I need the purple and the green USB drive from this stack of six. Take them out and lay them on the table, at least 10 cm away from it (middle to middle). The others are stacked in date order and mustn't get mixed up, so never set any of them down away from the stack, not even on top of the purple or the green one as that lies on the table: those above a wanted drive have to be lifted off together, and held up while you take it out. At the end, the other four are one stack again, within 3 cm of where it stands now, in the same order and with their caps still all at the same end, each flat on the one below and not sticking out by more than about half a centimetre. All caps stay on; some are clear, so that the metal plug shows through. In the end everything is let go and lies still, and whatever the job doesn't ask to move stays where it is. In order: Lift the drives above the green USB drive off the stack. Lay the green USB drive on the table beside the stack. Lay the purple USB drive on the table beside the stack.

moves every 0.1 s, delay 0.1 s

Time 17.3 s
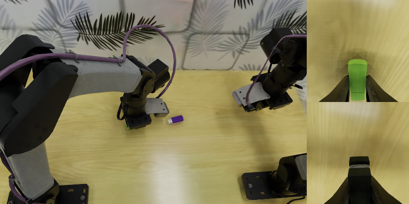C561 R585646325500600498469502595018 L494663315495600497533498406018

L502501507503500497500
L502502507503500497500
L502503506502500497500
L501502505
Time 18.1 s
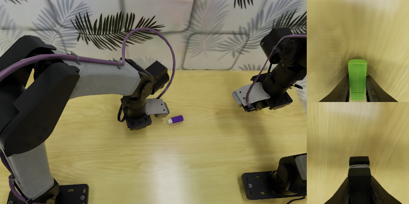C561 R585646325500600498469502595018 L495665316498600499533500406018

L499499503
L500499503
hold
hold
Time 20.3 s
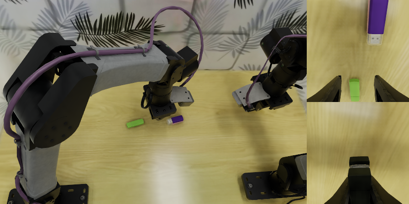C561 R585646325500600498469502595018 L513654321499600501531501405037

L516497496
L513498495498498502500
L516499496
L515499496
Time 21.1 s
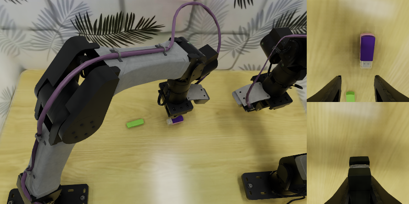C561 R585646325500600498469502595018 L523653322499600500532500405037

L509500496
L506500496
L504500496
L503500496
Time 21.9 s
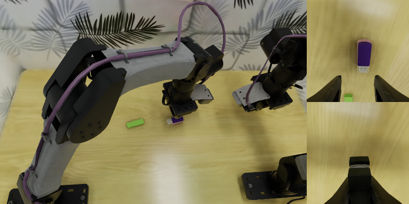C561 R585646325500600498469502595018 L525653321498600500532500405037

hold
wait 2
L502508498500501500500
L503514497500502500500
L504519496
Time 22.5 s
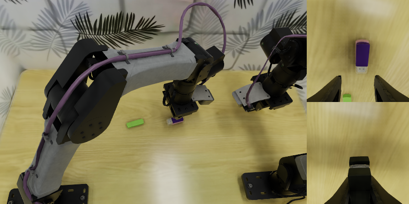C561 R585646325500600498469502595018 L526653321498600500532500405037

L503521496500503500500
L501520497
L500517498
L500515499
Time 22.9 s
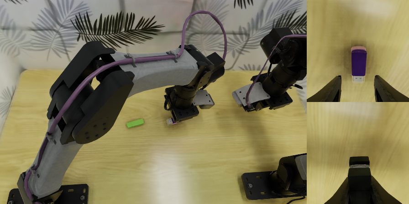C561 R585646325500600498469502595018 L527658320498600499531500405037

L500515498
L500516498
L499517497
L498513498
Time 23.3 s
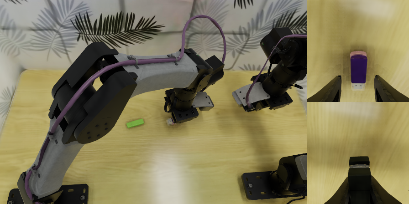C561 R585646325500600498469502595018 L527660320499600500531500405037

L498510498
L498507498
L498506498
L497506498
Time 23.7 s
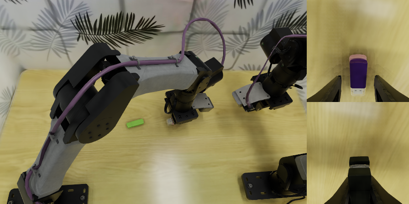C561 R585646325500600498469502595018 L527661320499600500531500405037

L497506498
L498505498
L499503499
hold
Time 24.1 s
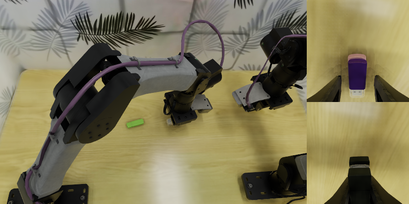C561 R585646325500600498469502595018 L527663320499600500531500405037

hold
hold
hold
L500500500500501500475
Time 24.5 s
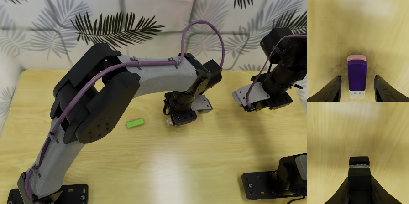C561 R585646325500600498469502595018 L527663320499600500530500405037

L499501500500500500475
L500500500500500500486
L500500500500500500494
L500500500500500500494
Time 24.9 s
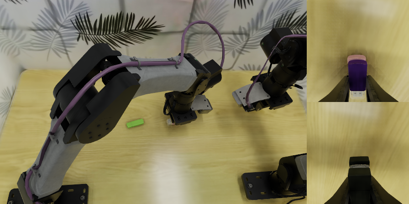C561 R585646325500600498469502595018 L527663320499600500530500405019

L499500500500500500494
L499491500
L499482500
L489475499
L480469499
L469470500
L460473500
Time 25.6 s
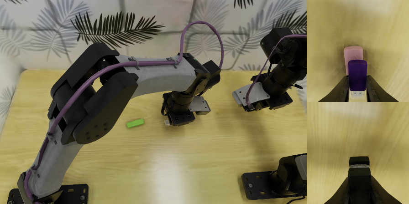C561 R585646325500600498469502595018 L522661317496600498528499404019

L460478504502499497490
R485500500 L464483506503499496490
R470501499 L469485507504500496504
R458501499 L468486506504500495500
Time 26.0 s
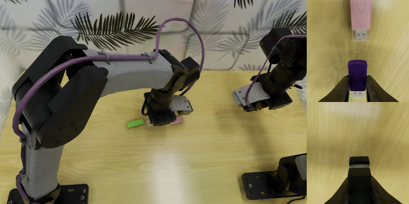C561 R582646324500600499468501595018 L507659315494600496530497405019

R467502500 L478485508504501495490
R468503501500505499490 L478485508505500495490
R465503501500505499490 L476486508505501495504
R456503501500504500490 L468488505504500496500
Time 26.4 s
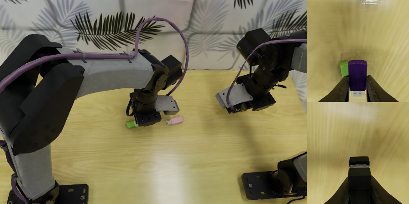C561 R570646323501600499466501594018 L498659315495600496529497404019

R466503502500504500490 L475487507504500496490
R467503502500505500490 L476487508504500496490
R464503501500505500490 L474488507504501496504
R456504500500503500490 L467489505504501497500
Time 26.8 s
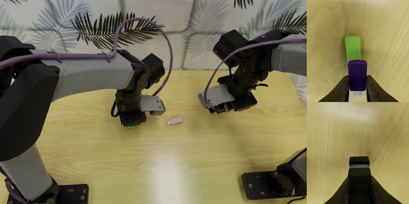C561 R559646323500600499467501594018 L488658314496600496530497405019

R466504500500504499490 L475489505504501497490
R467504501500504499490 L476489506504501497490
R464504501500504499490 L473490506504501497504
R457504500499503499490 L465491504504501497500
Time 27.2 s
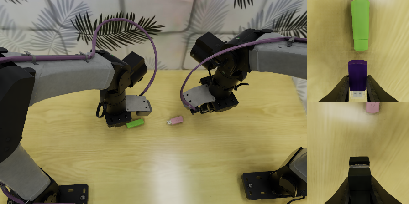C561 R548646322500600499467501594018 L480658314496600496530497405019

R467505498499503499490 L473490504504501497490
R470505498499504499490 L481494505504502498490
R471505497499504498490 L487498506504502498504
R468505497499503498490 L487501505504501498500
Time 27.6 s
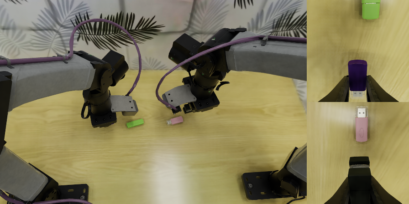C561 R535646322499600500468500595018 L470658313497600496530497405019

R472506496498502498490 L488500505504500498490
R480506496498502497490 L491498507505500498490
R490505497498502497490 L495494508505500498504
R496505497498502497490 L498497508505500498500
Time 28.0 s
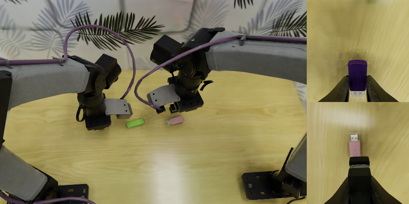C561 R527646322499600500468499595018 L467661312497600495529496404019

R501505496498501497490 L499500508505500498490
R501505497 L499502507504499498490
R500505497 L499503507504499499504
R500505497 L499503507503499499500
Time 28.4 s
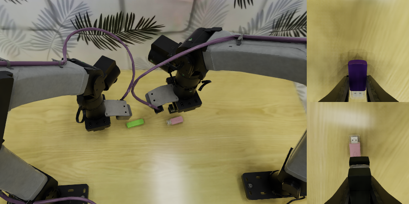C561 R526646322500600500469500595018 L467663313498600497528498404019

R500505498 L499505506503499499490
R500503498 L498506505
L498504505502498499504
L498500505
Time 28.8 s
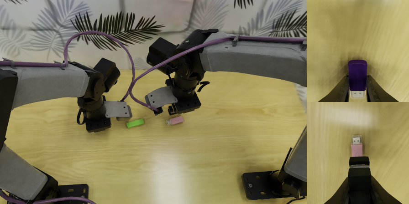C561 R526648321502600499469502595018 L467665313498600498528498404019

L499498506502498500490
L499498505
L498498505501498500504
L498498505
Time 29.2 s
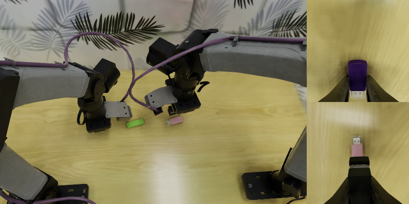C561 R526648321502600499469502595018 L467665313499600498528499404019

L498498505501499500490
L499498504
L500498504501499500504
L500498503
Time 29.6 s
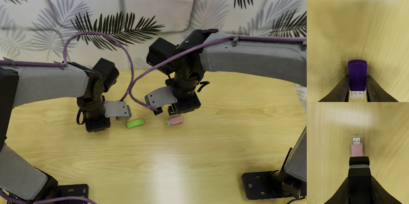C561 R526648321502600499469502595018 L467665313499600498529499404019

L500498503501500500490
L500498503
L501498502501500500504
L501499501
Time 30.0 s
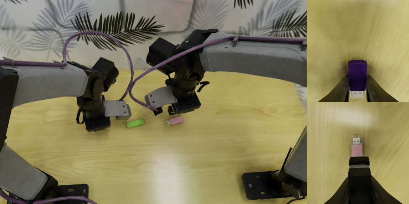C561 R526648321502600499469502595018 L467665314499600499529499404019

L500499500500500500490
hold
R501511499 L500499500500500500519
R502521497 L500500500500500500519
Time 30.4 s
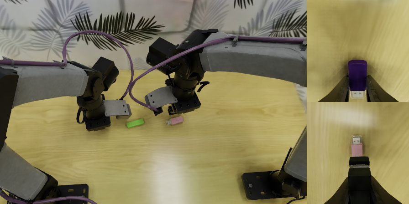C561 R526648321502600499469502595018 L467665314499600499529499404020

R502522497 L500500500500500500514
R502526497
R499524500
R499523501
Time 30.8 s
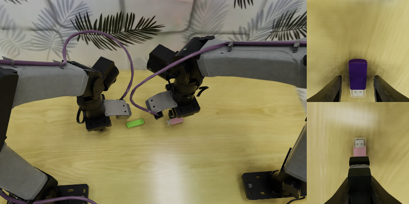C561 R527654320502600498469502595018 L467665314499600499529500404036

R499518500
R500515500
R500514500
R501515499
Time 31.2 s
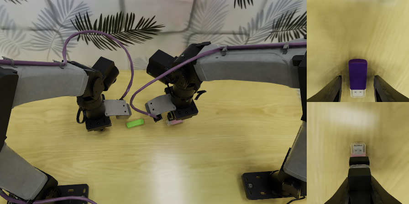C561 R527657321502600499469502595018 L467665314499600499529500404036

R502516499
R502516499
R502515499
R502513499
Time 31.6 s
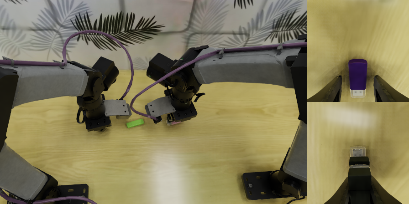C561 R527660321502600499469502595018 L467665314499600499529500404036

R502510499
R502507499
R502506499
R503506498
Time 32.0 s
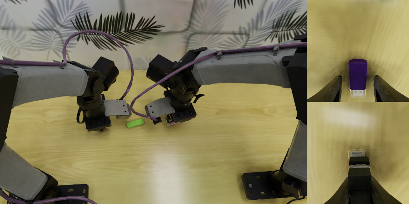C561 R526661321501600499469501595018 L467665314499600499529500404036

R503506498
R502504499
hold
hold
